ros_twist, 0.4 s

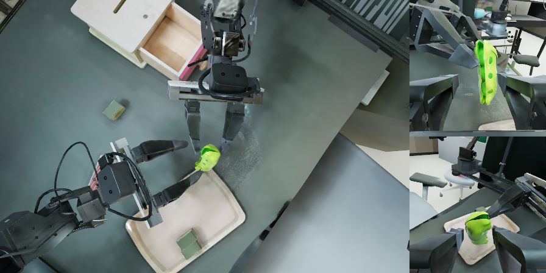R -114 -9 157, -49 81 -31, 81 56 18, 34. L -96 27 148, -49 -85 -19, -87 47 12, 46. Camera -127 17 727, 6 -6 -100, -81 -59 -1

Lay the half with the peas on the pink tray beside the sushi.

right_twist: {linear: {x: 0.037, y: -0.004, z: -0.001}, angular: {x: 0.02, y: 0.20, z: -0.57}}
right_gripper: {position: 0.016}
left_twist: {linear: {x: 0.029, y: 0.010, z: 0.011}, angular: {x: 0.01, y: -0.28, z: 0.63}}
left_gripper: {position: 0.054}
